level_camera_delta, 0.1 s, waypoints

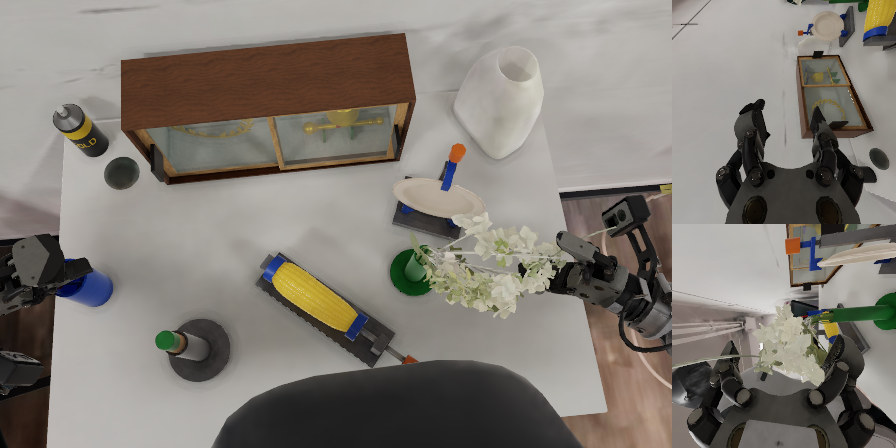R 267 730 180, -88 -2 47, -6 100 -7, 119. L -328 675 152, 91 0 42, 0 100 0, 60. Camera 975, 0 96 28, 100 0 0

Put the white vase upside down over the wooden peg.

R533502483500500500501 L500500501500500500499
